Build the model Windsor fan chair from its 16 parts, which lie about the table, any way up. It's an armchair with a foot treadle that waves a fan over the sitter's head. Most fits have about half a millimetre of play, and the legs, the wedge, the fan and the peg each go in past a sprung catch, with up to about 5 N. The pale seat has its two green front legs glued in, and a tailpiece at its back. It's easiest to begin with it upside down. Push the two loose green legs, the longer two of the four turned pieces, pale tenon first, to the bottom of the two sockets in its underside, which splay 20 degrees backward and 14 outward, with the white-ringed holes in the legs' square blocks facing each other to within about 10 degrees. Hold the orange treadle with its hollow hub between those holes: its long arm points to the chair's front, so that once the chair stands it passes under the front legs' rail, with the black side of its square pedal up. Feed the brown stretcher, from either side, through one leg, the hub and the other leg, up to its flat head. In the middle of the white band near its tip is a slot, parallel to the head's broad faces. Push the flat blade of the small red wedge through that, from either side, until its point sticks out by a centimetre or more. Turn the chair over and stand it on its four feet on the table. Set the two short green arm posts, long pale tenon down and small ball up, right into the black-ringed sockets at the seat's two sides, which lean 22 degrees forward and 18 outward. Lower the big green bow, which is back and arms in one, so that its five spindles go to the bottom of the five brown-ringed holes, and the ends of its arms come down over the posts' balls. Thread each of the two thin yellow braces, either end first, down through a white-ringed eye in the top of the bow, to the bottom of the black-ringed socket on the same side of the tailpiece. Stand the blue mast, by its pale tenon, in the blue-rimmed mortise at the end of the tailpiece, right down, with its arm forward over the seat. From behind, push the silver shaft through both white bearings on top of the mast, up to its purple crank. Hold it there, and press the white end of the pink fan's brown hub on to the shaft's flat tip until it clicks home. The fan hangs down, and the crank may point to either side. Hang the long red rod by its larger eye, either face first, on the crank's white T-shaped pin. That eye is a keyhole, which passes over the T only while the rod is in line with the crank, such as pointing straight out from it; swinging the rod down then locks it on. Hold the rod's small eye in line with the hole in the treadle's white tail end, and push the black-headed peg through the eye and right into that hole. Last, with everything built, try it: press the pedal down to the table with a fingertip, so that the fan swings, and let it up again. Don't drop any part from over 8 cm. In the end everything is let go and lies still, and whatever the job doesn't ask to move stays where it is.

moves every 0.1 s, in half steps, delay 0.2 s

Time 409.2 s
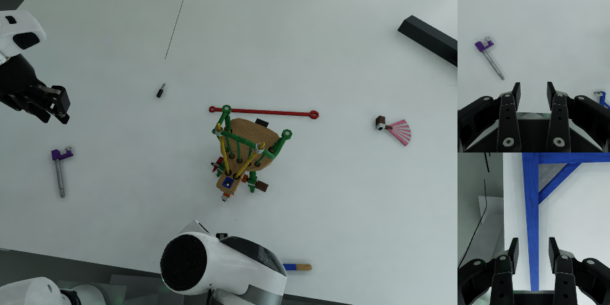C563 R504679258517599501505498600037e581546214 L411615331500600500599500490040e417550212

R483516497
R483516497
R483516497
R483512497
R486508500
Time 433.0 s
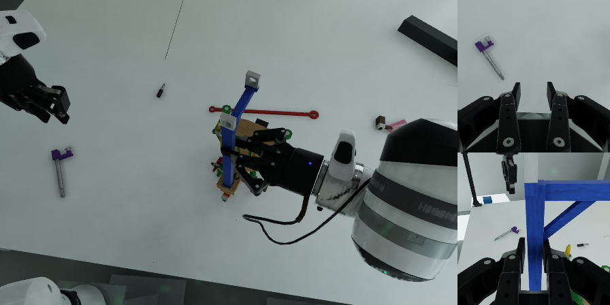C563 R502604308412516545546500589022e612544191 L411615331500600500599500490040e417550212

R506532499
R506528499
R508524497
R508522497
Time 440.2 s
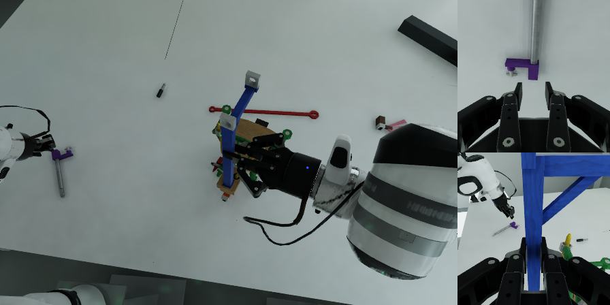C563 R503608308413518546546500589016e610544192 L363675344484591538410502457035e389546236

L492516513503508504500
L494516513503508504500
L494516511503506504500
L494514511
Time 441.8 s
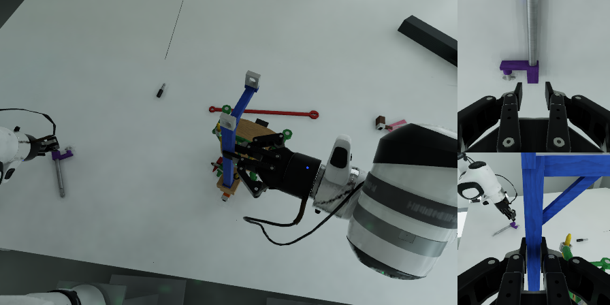C563 R503608308413518546546500589016e610544192 L361680346484590540408501462035e390546246

hold
L500504502
L501508504
L499520506
L497528507
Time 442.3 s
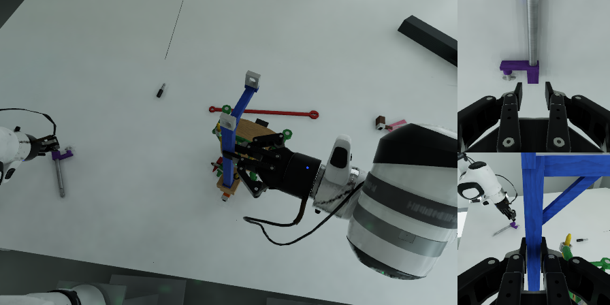C563 R503608308413518546546500589016e610544192 L361680347484590540408501462035e390546247

L497526507
L495526509
L495522509
L496520511
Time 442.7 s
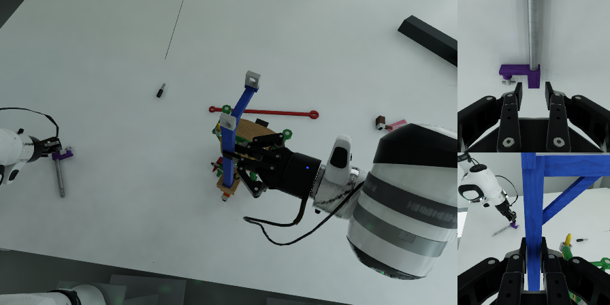C563 R503608308413518546546500589016e610544192 L362683347485590540408501462035e390547251

L495514509
L493514509
L491512509
L491510507
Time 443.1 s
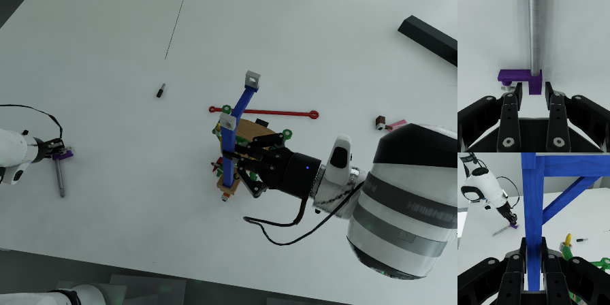C563 R503608308413518546546500589016e610544192 L362686348485591539407501462035e389548256

L491506507
L495502507
L497498509
L497496507
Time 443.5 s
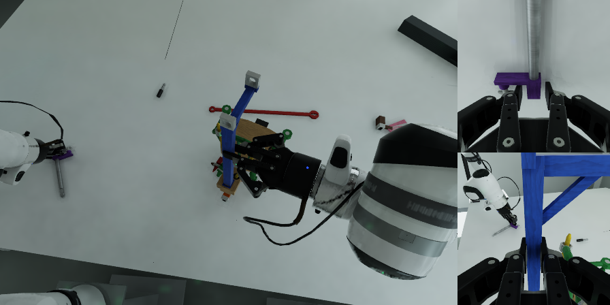C563 R503608308413518546546500589016e610544192 L361688348485591539408501462035e389549259

L497496507
L497496505
L499496504
L501498504
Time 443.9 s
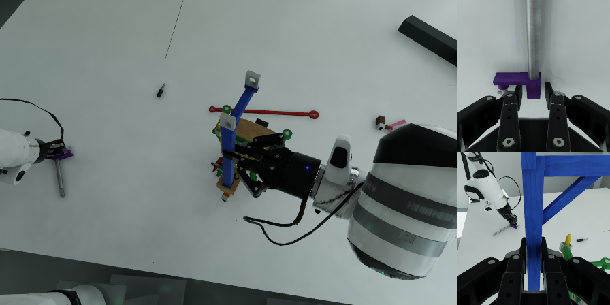C563 R503608308413518546546500589016e610544192 L361689348485591539408501462035e389550260

hold
hold
hold
L500500498500500500465
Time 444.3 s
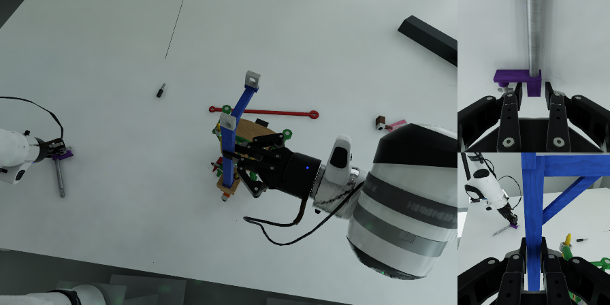C563 R503608308413518546546500589016e610544192 L361688349484590540408501462035e389550260

L500500498500500500465
L500500500500500500468
L500498500500500500482
L500498500500500500482
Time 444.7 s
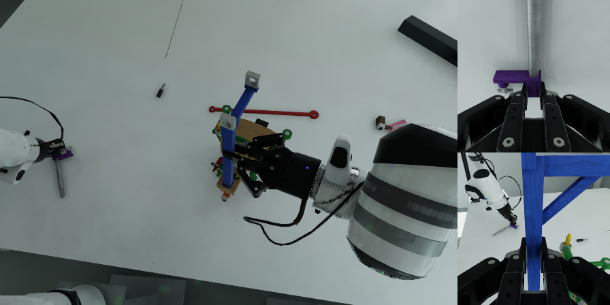C563 R503608308413518546546500589016e610544192 L361688349484590540408501462019e389550260

L500498500500500500482
hold
hold
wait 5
L501502496
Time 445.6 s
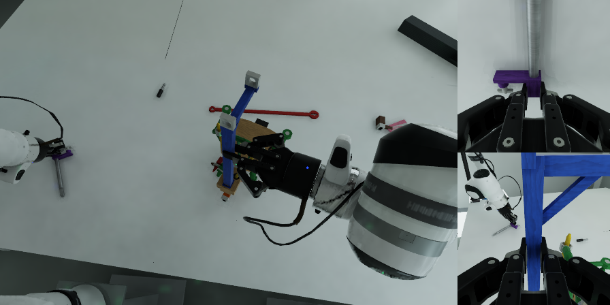C563 R503608308413518546546500589016e610544192 L361688349484590540408501462019e389550260

L503502495
L501502496
L501502494
L499502494
L499502496
hold
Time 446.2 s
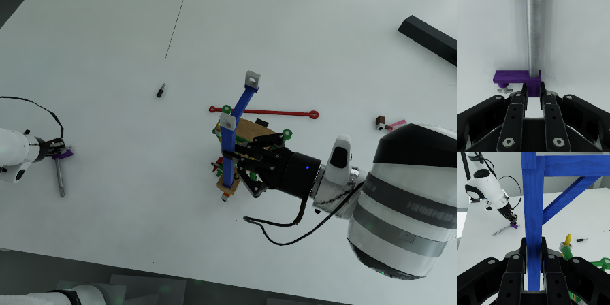C563 R503608308413518546546500589016e610544192 L361688349484590540408501462019e389550260

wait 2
L502490500
L502482500
L506458499498496498490
L510432496497494496490
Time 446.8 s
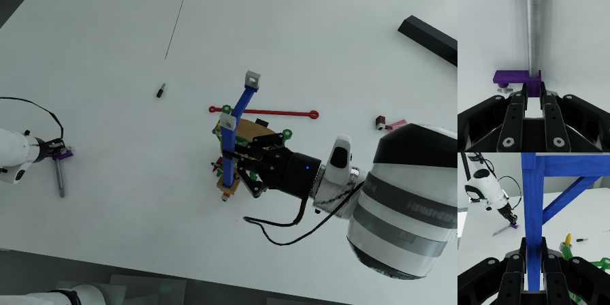C563 R503608308413518546546500589016e610544192 L361688349484590540408501462019e389550260

L527400492492484489490e496468347
L552372486489476480490e485472316
L582354479485468472490e475480304
L577382478490476473490
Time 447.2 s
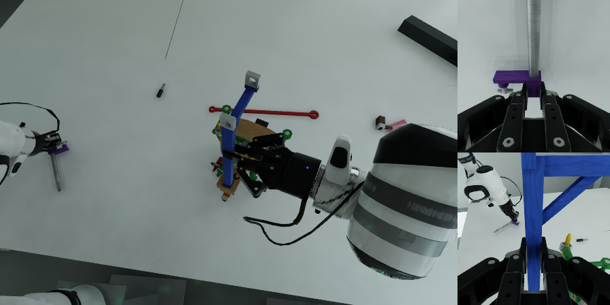C563 R503608308413518546546500589016e610544192 L359684352482591538409500459019e390548256

L574386480492474473490
L568394481488466476490
L574390484484456474490
L585380489482452475490
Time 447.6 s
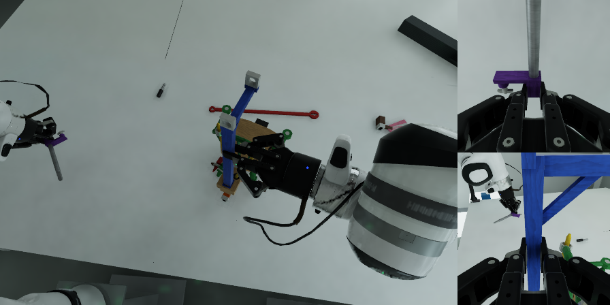C563 R503608308413518546546500589016e610544192 L369666349489595528417507445019e388546231

L589376488482450477490
L589378484480450477490
L588382478478450479490
L589386472478450479490
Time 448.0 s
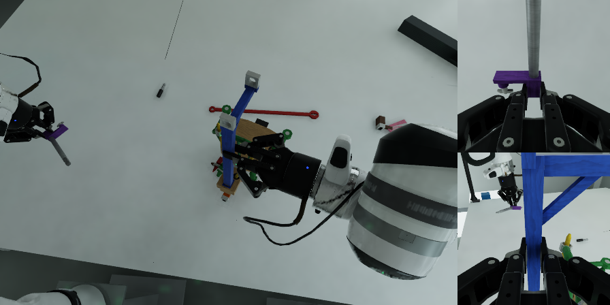C563 R503608308413518546546500589016e610544192 L380651345495598517432509427019e387547222

L590390469477448481490
L593392463475448484490
L593394461475448486490
L594398457473448486490
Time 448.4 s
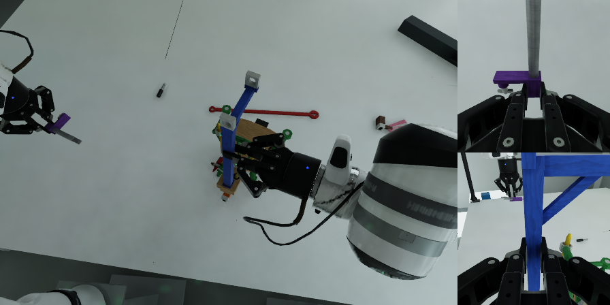C563 R503608308413518546546500589016e610544192 L392636340502600504452505412019e388547219

L596400452474450488490
L597404446472450490490
L598406444470450493490
L602410439471450495490
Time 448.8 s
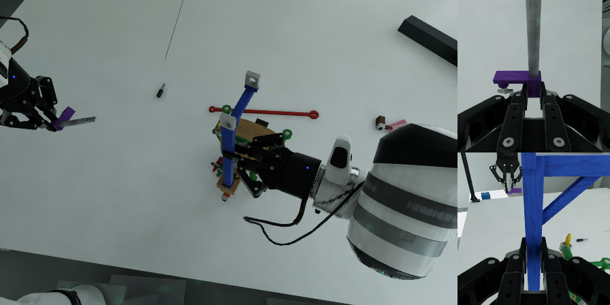C563 R503608308413518546546500589016e610544192 L405623332508599492475494403019e389547219

L601412435469450495490
L594422439471454496490
L584432444473458498490
L575440450476464500490
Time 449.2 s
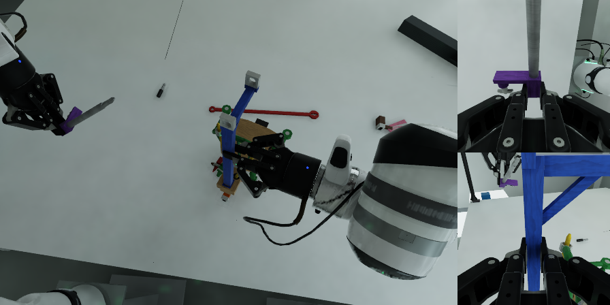C563 R503608308413518546546500589016e610544192 L419611322515597479498479402019e391547218

L573444450476466500490
L573446448476466502490
L574446446476466502490
L574448444474468504490
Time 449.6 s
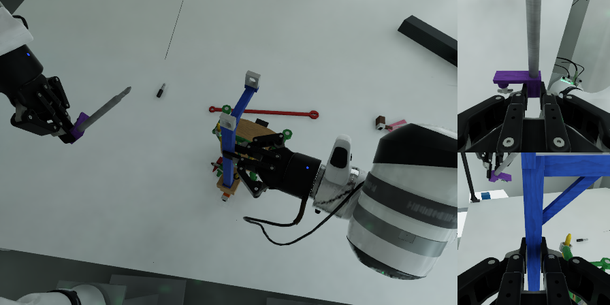C563 R503608308413518546546500589016e610544192 L430604313520593470515467407019e392547218

L573450440474468504490
L573450438474468504490
L554460457482476503490
L553462453483478505490
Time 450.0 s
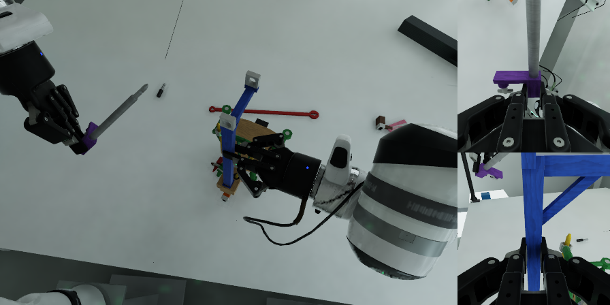C563 R503608308413518546546500589016e610544192 L441598304523589462529456415019e393547218

L556460447481476505490
L565456435479472505490
L552462447483478505490
L552462445483478505490
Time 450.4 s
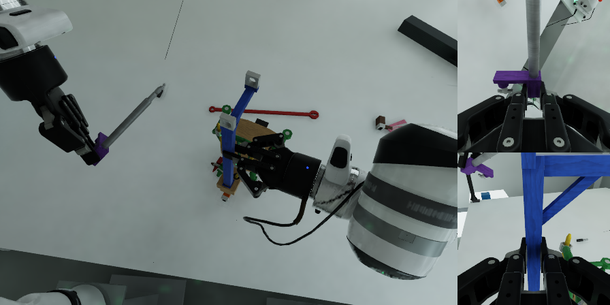C563 R503608308413518546546500589016e610544192 L449594297526586456538449423019e394547218

L555462441481478505490
L564460431477474508490
L552466443483480507490
L553468439481480507490
